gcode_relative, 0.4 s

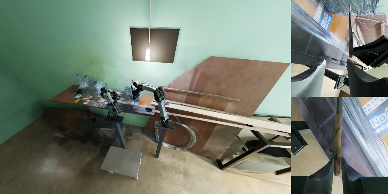R 230 106 175, 8 58 -81, 74 -58 -35, 12. L 184 280 213, 76 -42 -50, 30 -45 84, 38. Camera -632 -168 934, 77 11 -63, 14 -99 0

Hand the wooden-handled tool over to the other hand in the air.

T1 G91 G1 X0.4 Y0.3 Z1.4 A0.1 B-0.1 C-0.1 S0.0
T2 G91 G1 X10.3 Y-37.7 Z-3.0 A-2.9 B0.0 C0.2 S38.3
